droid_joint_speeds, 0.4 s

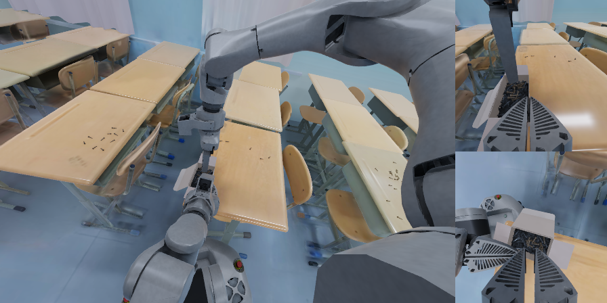R joints 61 -26 -124 -99 74 -59 37, 435 -91 101, -14 4 -99, 97 -18 -15, 19. L joints 82 1 44 -138 16 58 10, 379 -104 55, 73 -34 -60, -43 -90 0, 2. Base. Head -18 48. Camera 53 8 613, 63 -29 -72, -26 -95 17

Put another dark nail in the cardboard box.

[0.22, -0.24, -0.43, -0.03, -0.83, 0.71, 0.59, 0.81, 0.00, 0.00, 0.00, 0.00, 0.00, 0.00, 0.00, 1.00, 0.000, 0.000, 0.000, 0.00, 0.00]
